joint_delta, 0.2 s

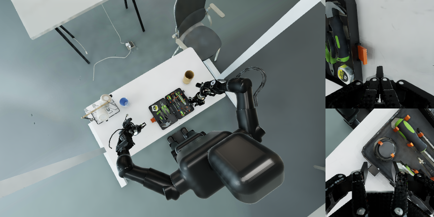R joints 89 -25 -53 78 27 21 -23, 290 -202 84, -12 29 -95, 70 70 12, 45. L joints -66 35 24 -56 46 -39 -16, 362 244 75, 6 -48 -88, -2 88 -48, 0. Camera 259 119 1180, 13 -7 -99, -53 -85 -1

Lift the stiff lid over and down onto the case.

R472460504485549514506499
